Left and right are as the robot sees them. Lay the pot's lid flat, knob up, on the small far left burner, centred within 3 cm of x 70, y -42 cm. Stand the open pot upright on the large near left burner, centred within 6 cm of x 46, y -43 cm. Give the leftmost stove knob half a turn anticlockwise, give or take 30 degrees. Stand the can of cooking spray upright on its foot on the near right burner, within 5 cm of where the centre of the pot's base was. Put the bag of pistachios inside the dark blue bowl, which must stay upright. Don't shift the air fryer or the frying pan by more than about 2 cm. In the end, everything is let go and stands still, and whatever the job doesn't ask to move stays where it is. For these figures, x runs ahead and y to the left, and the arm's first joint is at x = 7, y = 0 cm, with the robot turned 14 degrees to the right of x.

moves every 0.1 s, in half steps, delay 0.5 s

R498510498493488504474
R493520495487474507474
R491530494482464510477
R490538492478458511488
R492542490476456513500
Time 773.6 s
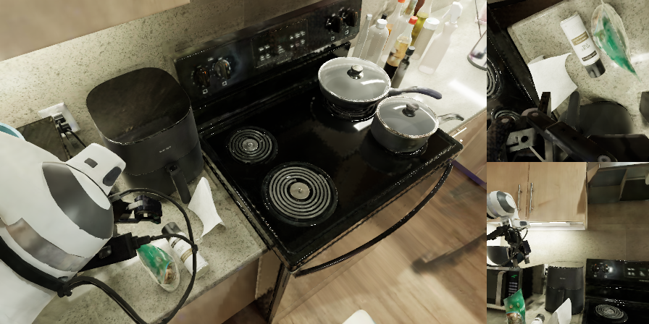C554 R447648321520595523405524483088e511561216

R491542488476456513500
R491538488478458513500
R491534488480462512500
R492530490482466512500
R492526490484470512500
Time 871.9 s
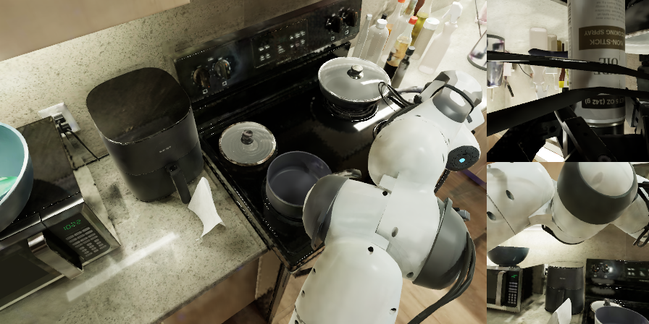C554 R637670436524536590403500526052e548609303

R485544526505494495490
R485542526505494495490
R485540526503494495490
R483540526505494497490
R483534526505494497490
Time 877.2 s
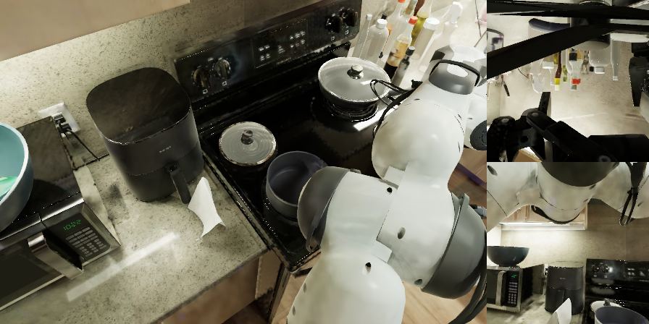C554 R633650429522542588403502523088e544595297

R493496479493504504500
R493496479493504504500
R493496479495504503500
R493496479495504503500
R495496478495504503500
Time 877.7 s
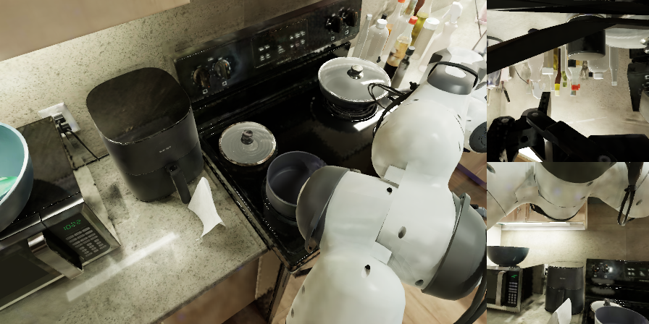C554 R633652429522544587403501523088e543594297

R495496478495504503500
R495496478495504503500
R495496478495504503500
R495496478495504503500
R494496481495504503500
R493496485495502503500
R494496491
R497500495
hold
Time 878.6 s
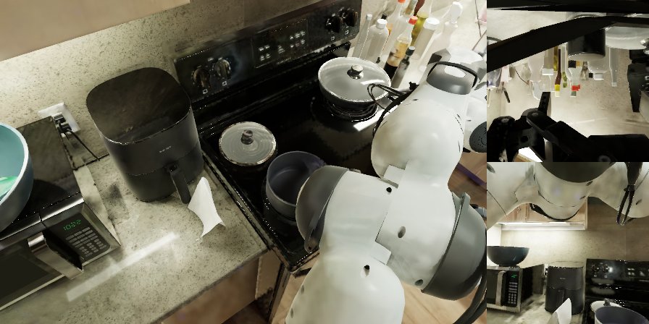C554 R633653428522545587403501524088e543593297

hold
hold
hold
hold
hold
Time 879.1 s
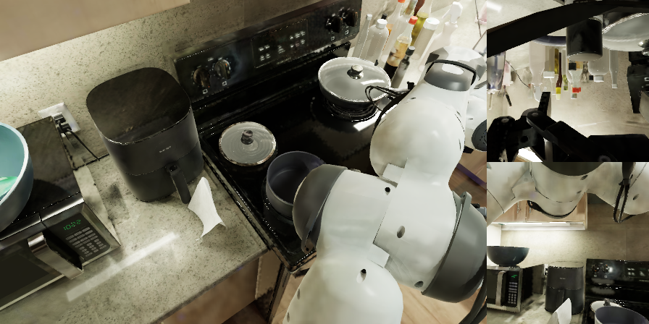C554 R632652426522547586403500524088e541591296

hold
hold
hold
hold
hold
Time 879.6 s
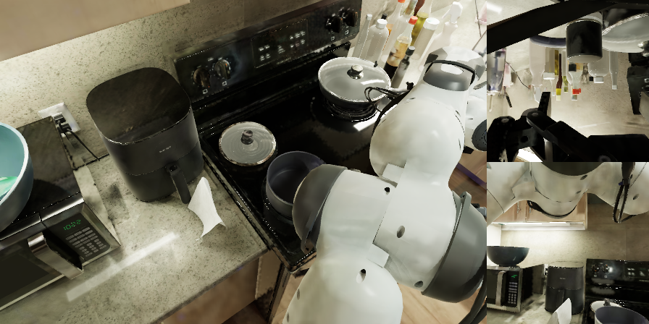C554 R632652426522547585403500525088e541591296

hold
hold
hold
hold
hold
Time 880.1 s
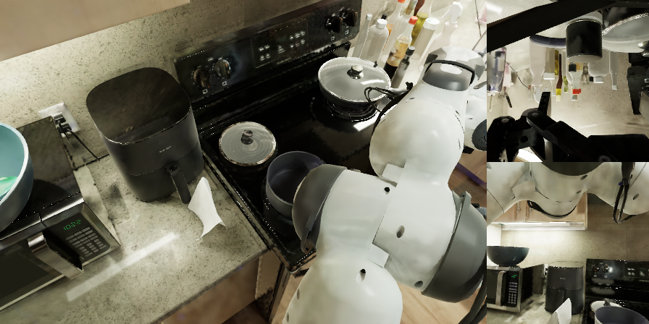C554 R632652426522547585403500525088e541591296

hold
hold
hold
hold
hold
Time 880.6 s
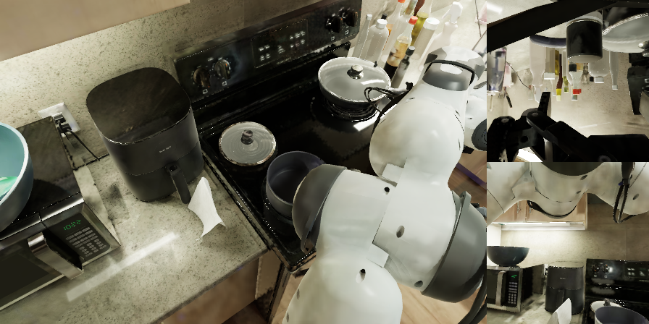C554 R632652426522547585403500525088e541591296

done
